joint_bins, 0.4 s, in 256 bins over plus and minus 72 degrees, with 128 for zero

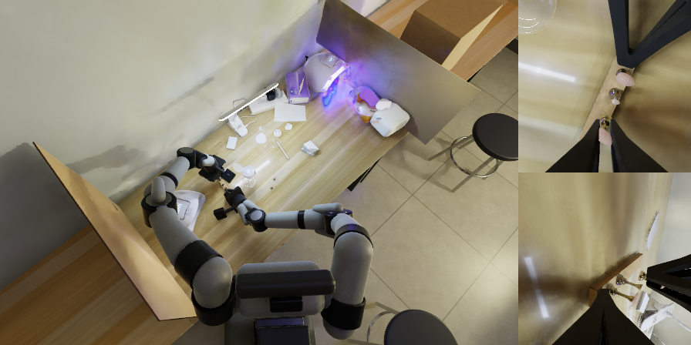R joints -33 10 -88 -85 -38 42 -3, 419 163 15, 68 50 -53, 43 32 84, 0. L joints -64 33 -82 -55 -4 -27 -56, 470 198 41, -10 -21 -97, -80 59 -4, 8. Camera -39 50 1174, 42 -2 -91, -4 -100 0

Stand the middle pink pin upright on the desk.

128 128 128 128 128 128 128 0 121 133 125 120 134 130 125 12
